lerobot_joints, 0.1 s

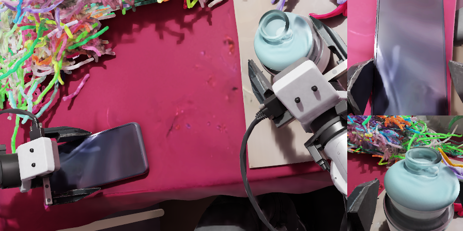R joints 11 -15 18 -23 9 8 8, 267 -66 88, 86 46 -20, 47 -88 0, 80. L joints 3 73 -14 26 -22 -29 -70, 155 264 15, 6 -63 -77, -98 -17 7, 80. Camera 128 -212 721, 10 42 -90, -7 -90 -43
{"right_j1.pos": 10.7, "right_j2.pos": -15.5, "right_j3.pos": 17.8, "right_j4.pos": -22.7, "right_j5.pos": 9.1, "right_j6.pos": 7.5, "right_j7.pos": 8.4, "right_grip.pos": 100, "left_j1.pos": 3.5, "left_j2.pos": 72.5, "left_j3.pos": -13.9, "left_j4.pos": 26.3, "left_j5.pos": -22.0, "left_j6.pos": -28.8, "left_j7.pos": -70.1, "left_grip.pos": 100}

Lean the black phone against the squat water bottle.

{"right_j1.pos": 10.5, "right_j2.pos": -15.3, "right_j3.pos": 17.4, "right_j4.pos": -22.4, "right_j5.pos": 9.2, "right_j6.pos": 7.4, "right_j7.pos": 8.2, "right_grip.pos": 60, "left_j1.pos": 6.5, "left_j2.pos": 72.3, "left_j3.pos": -13.3, "left_j4.pos": 25.3, "left_j5.pos": -21.2, "left_j6.pos": -32.6, "left_j7.pos": -66.0, "left_grip.pos": 100}
